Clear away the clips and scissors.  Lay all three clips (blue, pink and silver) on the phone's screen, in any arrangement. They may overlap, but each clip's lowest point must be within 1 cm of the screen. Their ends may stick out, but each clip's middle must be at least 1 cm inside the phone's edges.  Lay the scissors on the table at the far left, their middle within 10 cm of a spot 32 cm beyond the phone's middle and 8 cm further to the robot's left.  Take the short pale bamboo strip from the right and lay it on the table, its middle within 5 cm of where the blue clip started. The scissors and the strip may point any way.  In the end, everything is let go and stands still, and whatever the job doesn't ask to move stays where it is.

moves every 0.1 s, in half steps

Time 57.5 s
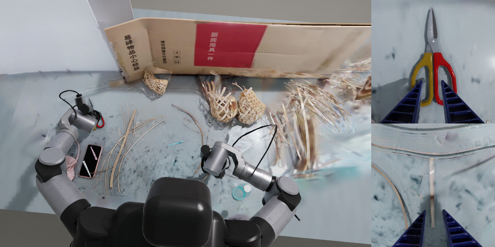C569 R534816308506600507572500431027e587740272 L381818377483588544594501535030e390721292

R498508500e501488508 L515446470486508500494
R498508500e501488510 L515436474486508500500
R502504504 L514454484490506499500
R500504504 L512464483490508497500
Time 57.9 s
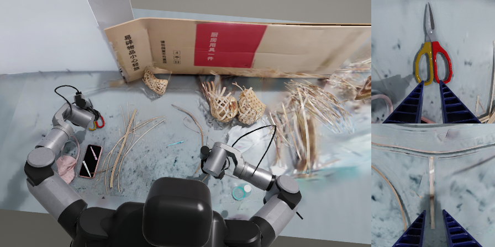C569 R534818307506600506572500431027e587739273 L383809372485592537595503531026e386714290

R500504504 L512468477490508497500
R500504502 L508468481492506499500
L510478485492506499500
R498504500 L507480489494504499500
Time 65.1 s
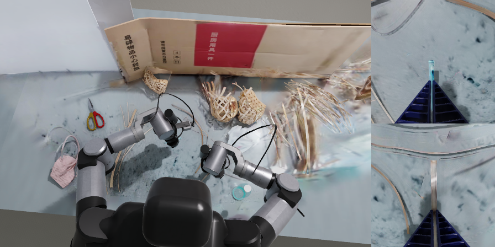C569 R533817308506600506572500430006e587737274 L489813346523597508535499406005e423732304

L438490487496472502496
L432500483496470504496
L432498485496470504496
L434500483496472504496
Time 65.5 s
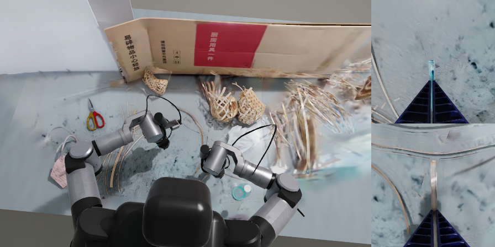C569 R533817308506600506572500430006e587737274 L475813343518598509555498416005e412731301

L432500485498470502496
L432500485498470502496
Re501490506 L430500486498470504496
Re501490508 L432500485498470504496
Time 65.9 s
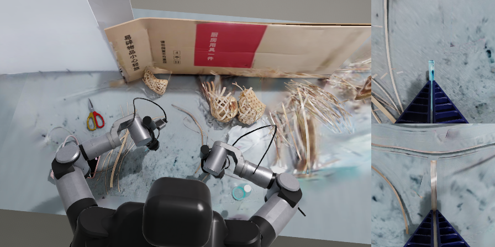C569 R534817308506600506572500430006e587736275 L461813340514598512572498431005e402730297

R500498504 L432500483498470502496
R498498504 L432500485498470502496
R498498504 L432500485500470502496
L432500485500468502496
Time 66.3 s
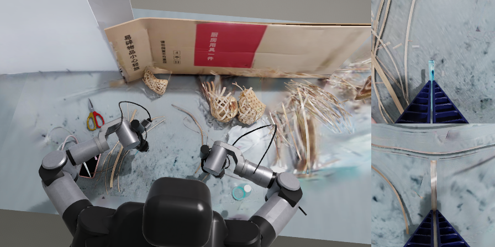C569 R534817308506600506572500430006e587736275 L447813337509599513586499450005e392728291

L432500485500468502496
R485484514504500502494 L434498487502470502496
R473470525506500503494 L432498485502470502496
R454474539509502507494 L432500485502470502496
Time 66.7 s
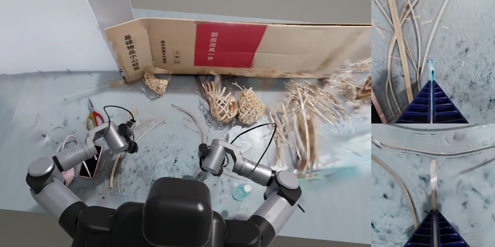C569 R530814311504600508571503430006e585735277 L433813334504599515596500471005e384725284

R447488546509504509494 L432500485502470502496
R445496550509504509494 L432500485502468502496
R445498552509504507494 L432500485502468502496
R445498550511504507494 L432500485502470502496
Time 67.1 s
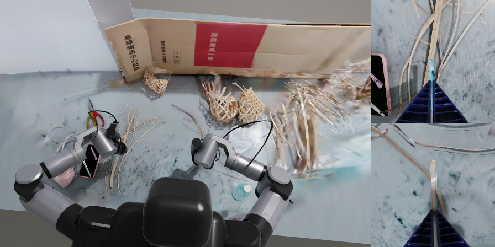C569 R519813321499599515569512429006e578737281 L419813331499599517600502494005e377720277

R445498550511504509494 L432500485504470502496
R447500548509504509494 L432500485504470502496
R445500550509504509494 L432500485504470502496
R445502550509502509494 L432500485504468500496
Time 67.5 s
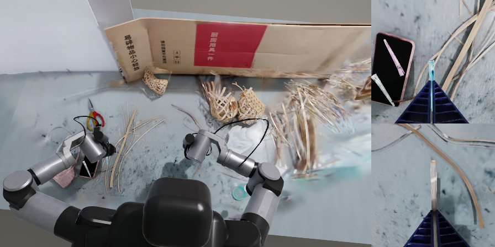C569 R508813331493597521566521428006e571739285 L405813328495598519599502517005e373715271

R447504550509502509494 L430502484504468500496
R449508550509504507494e454520507 L430506486504470502496
R447512550509504507494e450520503 L430510486506470501496
R448526542507504509494 L432518487506470501496
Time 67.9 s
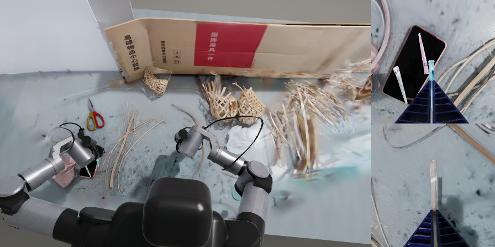C569 R498815340488595527564528428006e562742286 L394814325491597521593501536005e370710266

R456534541507504507494 L432526485504472502496
R469546530505504506494 L449538490504480502496
R478554521 L463548492502486502496
R495548507 L485542494500494500496
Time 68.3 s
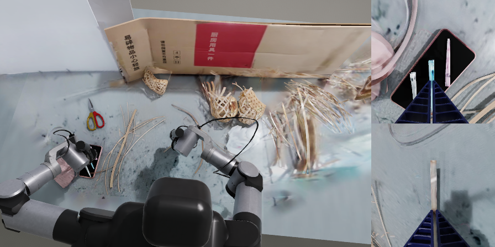C569 R490824347485594531561534428006e554745286 L383822323487597522587500550005e369712263

R500532500 L492528499
R502516498502500500518 L496514500502500500516
R498506498502500500518 L496504500502500500516
R498500498500500500514 L498498500500500500512
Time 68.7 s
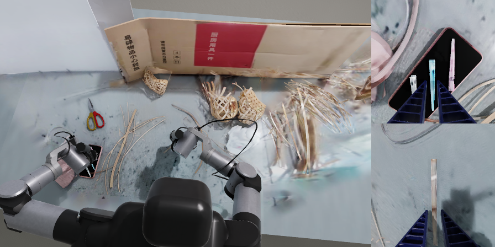C569 R491827347485594532561534428022e553746286 L383825322487597522586500551019e369714263

L498496500
R500466498500500500506 L498464500498500500510
R500432498500500500505 L500430500496500498510
R500400498502498502540 L502400502487502491540
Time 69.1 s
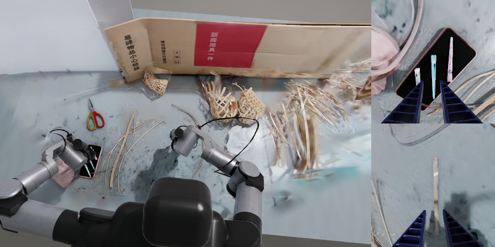C569 R491818345485594531560533428034e556743287 L383816321489598517586500551035e369708263

R503386490502498502540 L508390495478502486540
R501428494502498502540 L499430506489500493540
R496474500502498502540 L495476509500500500540
R500500498500500500530 L498500498500500500530
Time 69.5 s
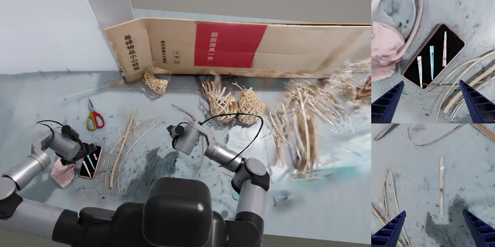C569 R491807345484594532561535428095e559740289 L384805321494599511586500550094e369700263

R500500500500500500514 L498500500500500500514
hold
hold
hold
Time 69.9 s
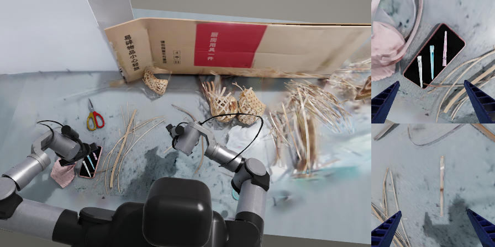C569 R491807345484594532561535428102e559740289 L384805321494599511586500550102e369700263

hold
hold
hold
hold
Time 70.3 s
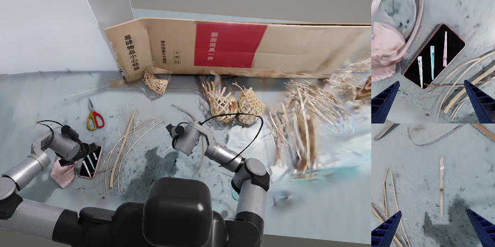C569 R491807345484594532561534428102e559740289 L384805321494599511586500550102e369700263

hold
hold
hold
hold
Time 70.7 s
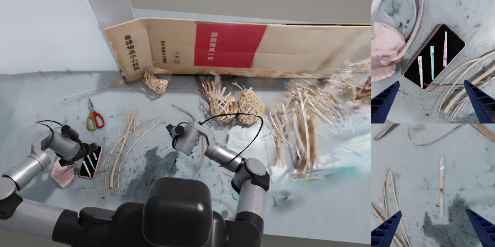C569 R491807345484594532561534428102e559740289 L384805321494599511586500550102e369700263

hold
hold
hold
hold
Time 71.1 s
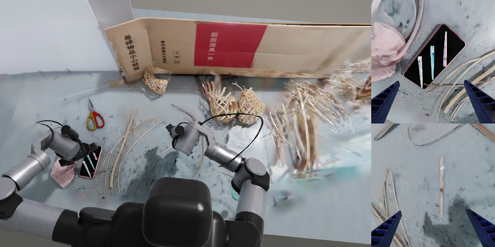C569 R491807345484594532561534428102e559740289 L384805321494599511586500550102e369700263

done
